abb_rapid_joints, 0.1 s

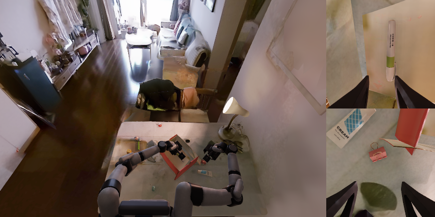R joints -21 69 -6 -83 -20 -59 -80, 438 -423 140, 7 13 -99, 68 72 14, 59. L joints -49 -2 -62 -71 -37 2 -61, 492 -191 98, 16 -35 -92, -53 75 -38, 34. Camera -117 -56 1207, 71 -1 -71, 1 -100 2
T_ROB_R: MoveAbsJ [-21.1,68.6,-5.7,-83.1,-19.6,-59.0,-80.0], vmax, fine, tool0;
T_ROB_R: g_MoveTo 59.1;
T_ROB_L: MoveAbsJ [-49.4,-1.6,-61.9,-71.0,-37.5,1.7,-61.2], vmax, fine, tool0;
T_ROB_L: g_MoveTo 33.7;

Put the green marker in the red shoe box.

T_ROB_R: MoveAbsJ [-20.2,69.4,-5.6,-84.2,-19.5,-57.9,-79.3], vmax, fine, tool0;
T_ROB_R: g_MoveTo 59.8;
T_ROB_L: MoveAbsJ [-56.3,8.8,-62.2,-80.0,-33.8,-0.3,-67.0], vmax, fine, tool0;
T_ROB_L: g_MoveTo 40.2;
